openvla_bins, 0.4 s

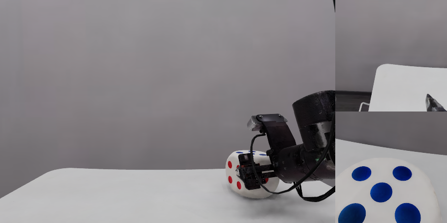R 185 127 451, -26 35 90, 96 -3 29, 73. L -300 -28 289, 2 9 100, 100 -3 -2, 88. Camera 195, -1 -100 -4

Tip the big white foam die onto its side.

128 105 127 103 129 121 180 128 128 128 128 128 128 255
